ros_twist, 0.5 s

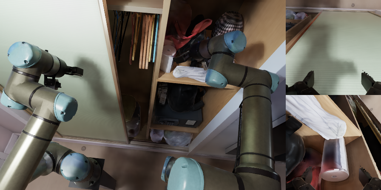R 535 -135 930, 46 46 -76, -70 71 0, 88. L 365 366 931, 48 0 -88, -2 100 0, 88. Camera -97 2 1578, 51 3 -86, 10 -99 2

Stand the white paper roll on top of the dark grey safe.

right_twist: {linear: {x: 0.010, y: 0.006, z: -0.011}, angular: {x: 0.01, y: 0.00, z: -0.01}}
right_gripper: {position: 0.088}
left_twist: {linear: {x: 0.000, y: 0.000, z: 0.000}, angular: {x: 0.00, y: 0.00, z: 0.00}}
left_gripper: {position: 0.088}
